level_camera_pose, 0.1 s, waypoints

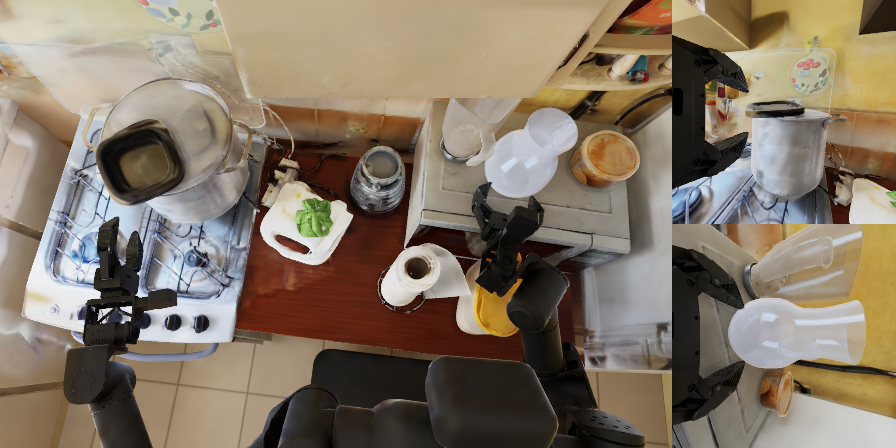R 412 930 383, 35 31 88, 93 0 -37, 93. L -475 915 289, -8 12 99, 6 99 -12, 77. Camera 1244, 0 96 30, 100 0 0
R603733346535531588593500463093 L381729322492512599506599488077

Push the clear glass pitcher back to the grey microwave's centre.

R609733348539532586592494461091 L381729322491512599506599488076
